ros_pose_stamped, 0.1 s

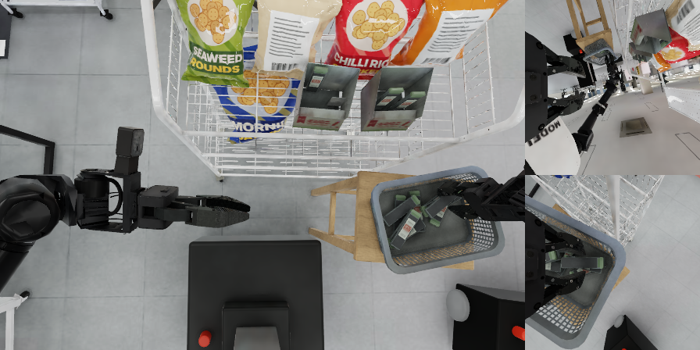R 306 -509 -84, 0 0 -100, -80 -60 0, 42. L 293 23 194, -10 -100 1, -27 4 96, 42. Camera 300 6 697, 11 -3 -99, -2 -100 3
right_pose: {position: {x: 0.3057, y: -0.5087, z: -0.0836}, orientation: {x: -0.893, y: 0.450, z: 0.001, w: 0.001}}
right_gripper: {position: 0.0422}
left_pose: {position: {x: 0.2928, y: 0.0226, z: 0.1942}, orientation: {x: 0.691, y: -0.131, z: 0.065, w: 0.708}}
left_gripper: {position: 0.0424}

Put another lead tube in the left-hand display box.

right_pose: {position: {x: 0.3063, y: -0.5082, z: -0.0836}, orientation: {x: -0.893, y: 0.451, z: 0.000, w: 0.001}}
right_gripper: {position: 0.0188}
left_pose: {position: {x: 0.2927, y: 0.0225, z: 0.1943}, orientation: {x: 0.691, y: -0.131, z: 0.065, w: 0.708}}
left_gripper: {position: 0.0434}
